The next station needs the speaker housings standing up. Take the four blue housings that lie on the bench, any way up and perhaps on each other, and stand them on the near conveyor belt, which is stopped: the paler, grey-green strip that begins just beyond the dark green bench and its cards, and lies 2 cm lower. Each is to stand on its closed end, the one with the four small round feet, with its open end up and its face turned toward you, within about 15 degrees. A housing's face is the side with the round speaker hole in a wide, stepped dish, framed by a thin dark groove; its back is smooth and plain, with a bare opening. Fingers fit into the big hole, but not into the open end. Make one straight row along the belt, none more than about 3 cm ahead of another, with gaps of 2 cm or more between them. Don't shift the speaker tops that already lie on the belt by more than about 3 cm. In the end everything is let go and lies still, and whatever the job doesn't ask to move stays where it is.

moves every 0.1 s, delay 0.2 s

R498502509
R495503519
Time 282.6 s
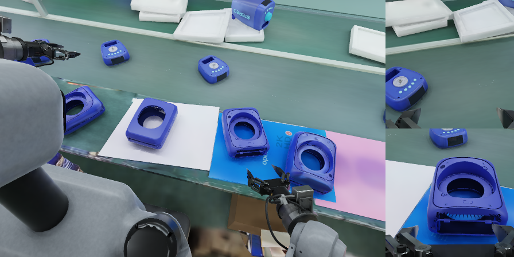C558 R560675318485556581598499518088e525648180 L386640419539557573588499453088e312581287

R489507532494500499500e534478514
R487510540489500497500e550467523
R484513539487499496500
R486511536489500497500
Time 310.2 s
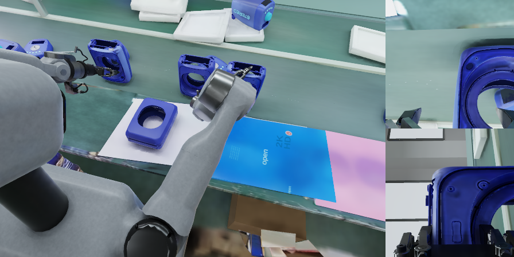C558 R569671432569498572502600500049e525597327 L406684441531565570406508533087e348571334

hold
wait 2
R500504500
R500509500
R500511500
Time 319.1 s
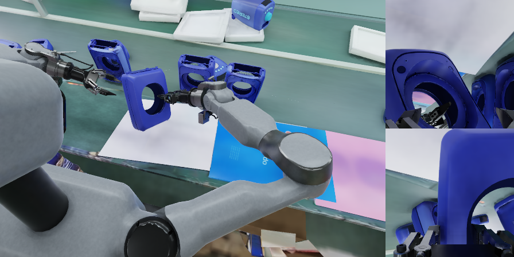C558 R469677400422543545440469427034e564612289 L429668394591540489505514599087e337583336

R510483505515485499490 L520493471500519490500
R508484505512489499490 L516495478500514492500e499524513
R507485505509493499490 L513497484500509494500e494523508
R503489504505497500490 L507496492500504496500
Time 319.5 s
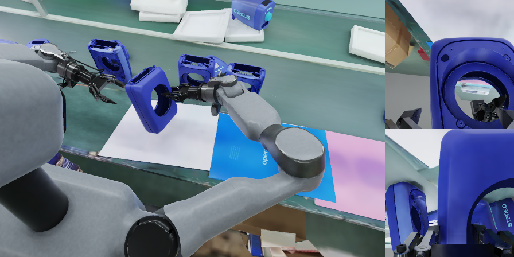C558 R471673400414537535457485411034e563613292 L437665382589530466532511594087e340589342

R501491504 L503498498
R499492503
R499493502
R499493502
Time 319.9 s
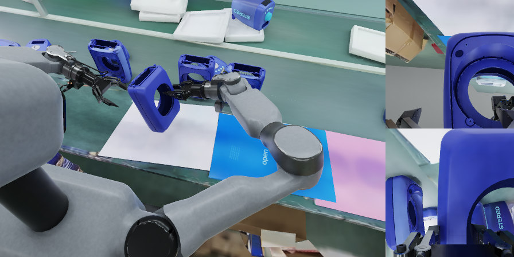C558 R473672400413537533461490409034e563613293 L439664379588526461538510592087e339594344

R499493502
R499494502
R500496501
R500497501
hold
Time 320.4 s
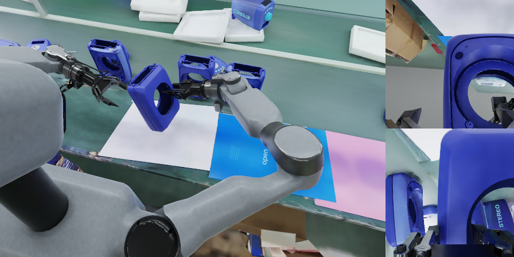C558 R473671401413536534461491409034e563613293 L439664379588526461538510592087e339594344

hold
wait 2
L508503496
L515505493
L526509485
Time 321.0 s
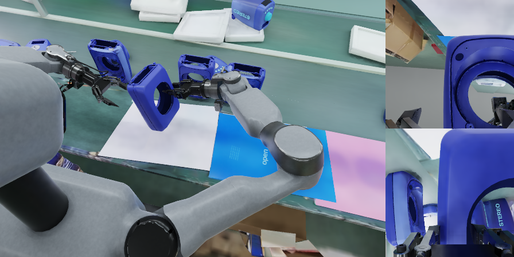C558 R473670401413536534461491409034e563613293 L440664379589526461538509592087e339594344

L531511482e503508506
L534511479e503510507
L534508480
L530507482499501500468
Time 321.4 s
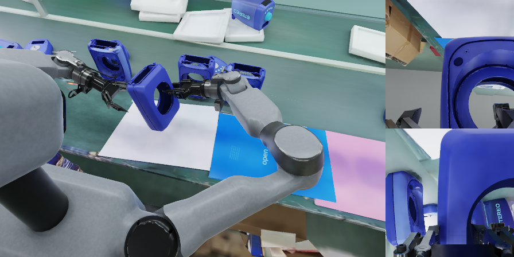C558 R473670401413536534461491409034e563613293 L450668375588526461538509592087e341595346

L525506484499502500468
L518505488500501500476e503508505
L515504490500500500493e498510503
L508501494499500499460
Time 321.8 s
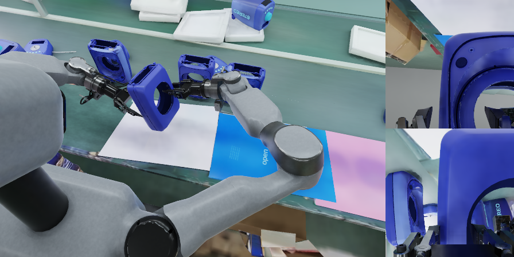C558 R473670401413536534461491409034e563613293 L461671369588526460539509592057e345596349

L503500496499501500460
L501500499500500500460
L501500500500500500467
L500500499500500500467
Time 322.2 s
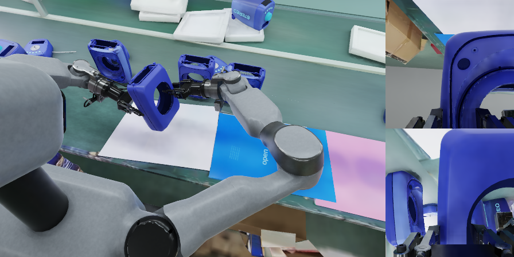C558 R473670401413536534461491409034e563613293 L463671368588526460539509592034e344598349

L500500499500500500467
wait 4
R500501500500500500527
R500501500500500500527
R500501500500500500524
R501503499499500500508 L501499501
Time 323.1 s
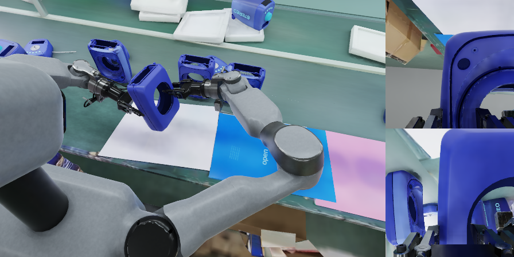C558 R472669401413535534461491408052e563613293 L463672367588526460539510592034e344598349

R501503499 L501499501
R500502499 L501499501
R500502499 L501498501
R500502499 L501499501
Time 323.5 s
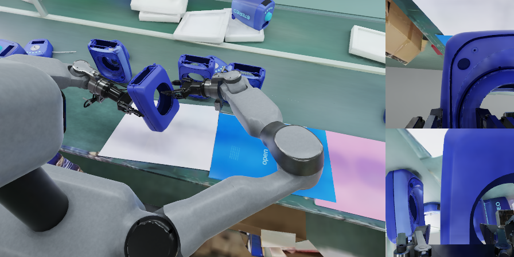C558 R473669401413535534461491409059e563613293 L463672367588526460539510592034e344598349

hold
hold
R510495495 L498502511502497501490
R521491491 L495505521503494502490
R538484488 L494511537506486504490
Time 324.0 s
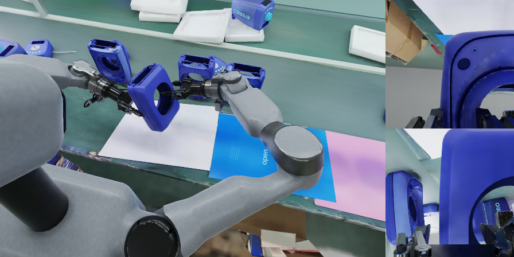C558 R473670400412535533461490408059e564613291 L464672368589526462537509592034e344598349

R547481483 L495516549507479506490
R551477483500500499527 L495518560506474507490e489494491
R548475485500500498527 L498519556504474507490e496494495
R533479491501501499519 L501517558502472507490
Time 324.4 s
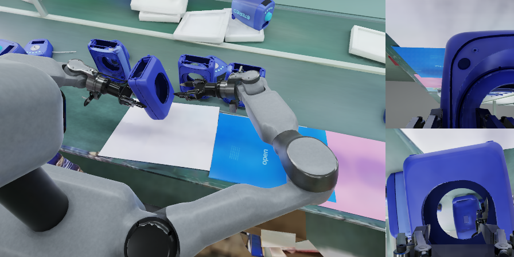C558 R490663393412536532462489408067e567611283 L462677389593535490510502599034e342596347

R520486496502502501505 L503515556501472506490
R507494497 L506513551500473506490
R503497500 L506514549499472506490
L509511545498472505490e533490512
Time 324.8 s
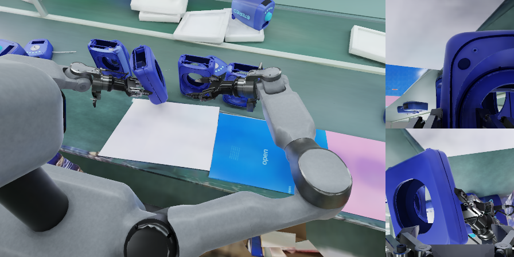C558 R499657390413536533461490408086e568611277 L462683412587542525472500596034e344594347

L510511541497473504490e539491514
L509511536497474505490
L508510535497473504490
L509508533497472503490
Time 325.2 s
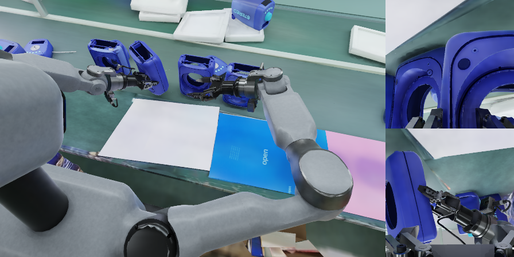C558 R500657391413535534461490409086e569611277 L463689434562550560431500572034e359591353

L510508531497472503490
L511508528497475503490e551510512
L511508528497477502490e549514510
L507510525498483502490
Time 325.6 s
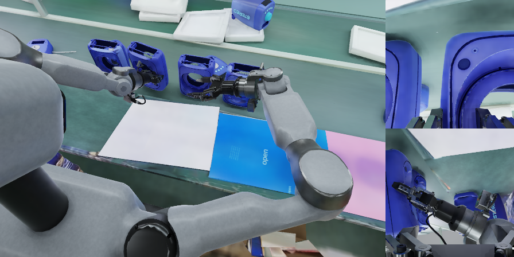C558 R500656391413535534461491409086e569611277 L465693446531556576408500538034e375594358

L506512521499489501490
L501508512500495501490
L500502505e500507502
L499498503e496504501
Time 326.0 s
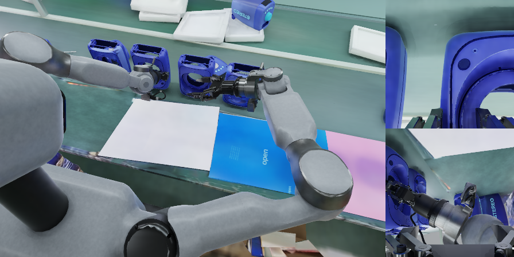C558 R500656391413535534461491408086e569611277 L468698453517559579402500521034e387599361

L498499503
L498499502
L498498502
L498498502
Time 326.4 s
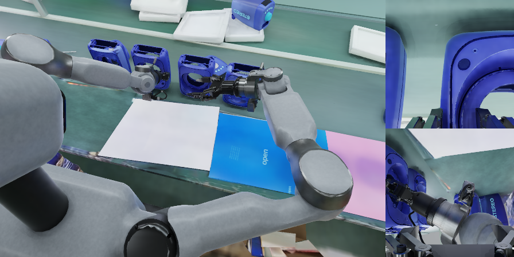C558 R500656391413535534461491408086e569611277 L468698453517559579402500521034e388601362

L499499502
hold
hold
hold
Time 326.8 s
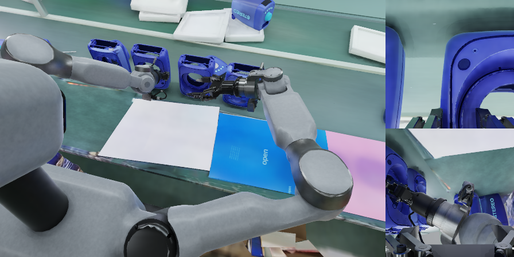C558 R500656391413535534461491408086e569611277 L468697454517559579402499521034e388601362

hold
L500505499
L500509499
L500511499
L500508500e495513504
L501506500e493514504
L501507499
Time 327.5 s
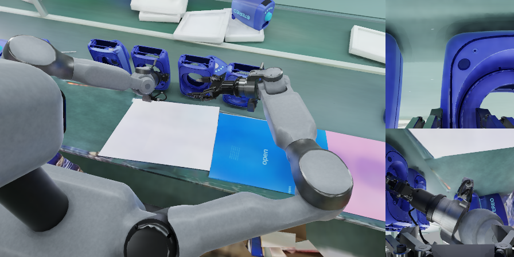C558 R500656391413535534461491408086e569611277 L467700454516559579402498521034e388603362

L502505499500500499528
L501501500500500499528
L501500499500500499525
L501503498499500500509
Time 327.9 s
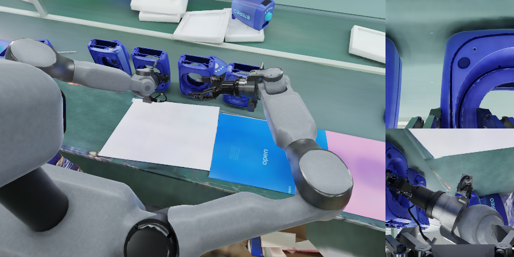C558 R500656391413535534461491408086e569611277 L467701454516558580402499521044e386606363

L501504497
L501504497
L501503497
L501503498
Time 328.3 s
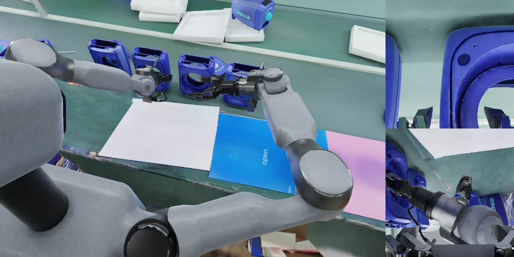C558 R500656391413535534461491408086e569611277 L467701454516558580402499521061e386606363

L501502498
L500502499
L498493489
L495485478
L493472465
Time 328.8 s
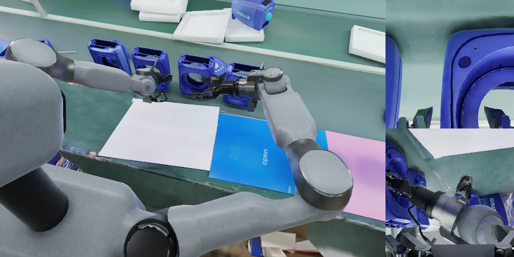C558 R500656391413535534461491408086e569611277 L467701452516559579402499521061e385604362

L491466456
L494461454499502500527
L496459457497502501527
L495465470500501500519
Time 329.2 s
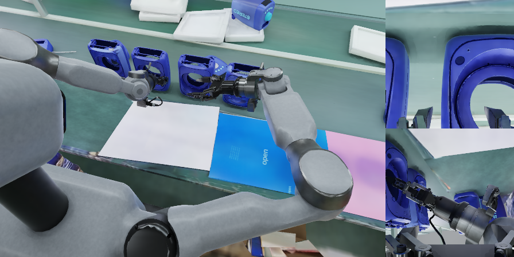C558 R500656391413535534461491408086e569611277 L464691439516559579402499521065e379596360

L496473481503500498505
L495490491
L499495497
L499498501
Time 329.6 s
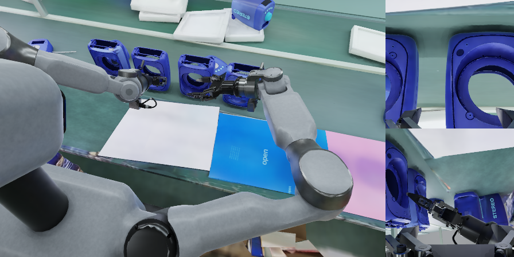C558 R500656391413535534461491408086e569611277 L462680428517559579402499521087e373587355

L499498501
L499498501
L499498501
L499498501
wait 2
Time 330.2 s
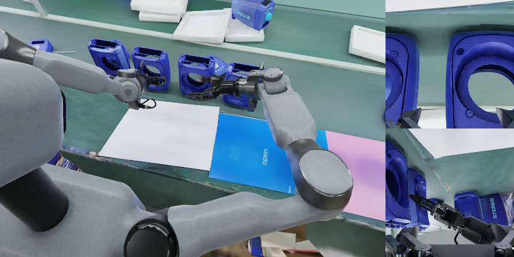C558 R500656391413535534461491408086e569611277 L462679428517559579402499521087e373587355

hold
hold
hold
hold
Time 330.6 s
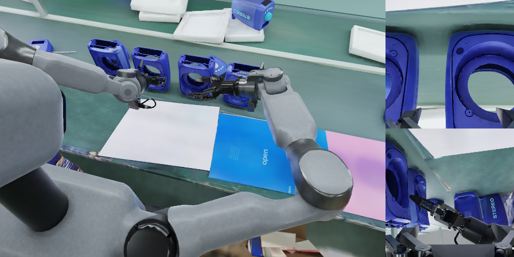C558 R500656391413535534461491408086e569611277 L462679428517559579402499521087e373587355

hold
hold
hold
hold
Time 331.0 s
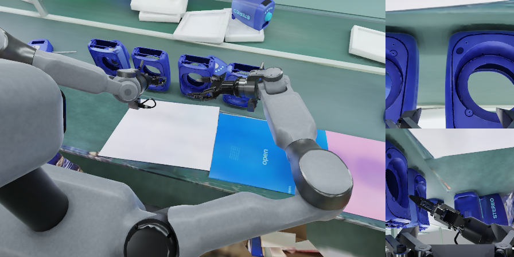C558 R500656391413535534461491408086e569611277 L462679428517559579402499521087e373587355

hold
hold
hold
hold
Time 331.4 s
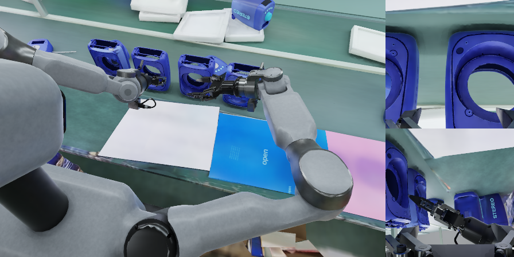C558 R500656391413535534461491408086e569611277 L462679428517559579402499521087e373587355

done
